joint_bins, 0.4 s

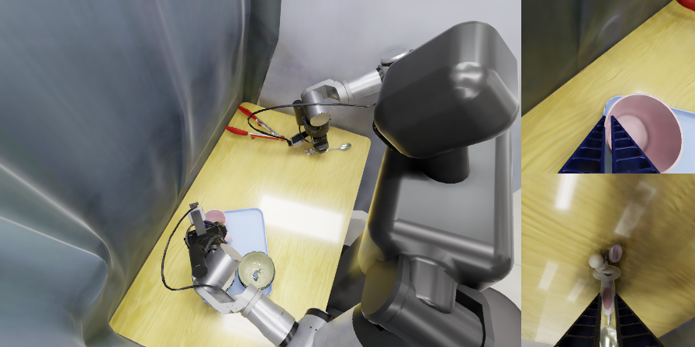R joints -24 -65 41 -99 -59 82 -88, 233 -387 14, -15 -10 -98, 53 -85 1, 17. L joints -23 21 -8 -88 50 54 127, 498 96 91, 56 -56 -61, -71 -70 0, 9. Camera 188 351 997, 20 -47 -86, -92 -38 0

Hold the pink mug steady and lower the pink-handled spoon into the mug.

128 124 126 121 124 132 131 0 129 128 128 127 127 127 128 0
